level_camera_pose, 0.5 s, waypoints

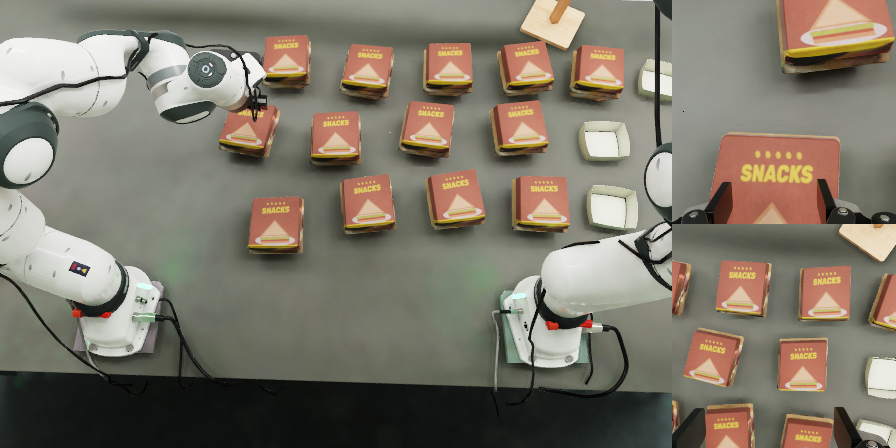R 460 727 743, -5 100 7, 100 4 8, 89. L -234 1092 704, 4 92 38, 100 -1 -9, 64. Camera 1242, 0 94 33, 100 0 0
R615682436495600507600504508089 L442773426504592538600499491064

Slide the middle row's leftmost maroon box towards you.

L444782445506593537599500485064
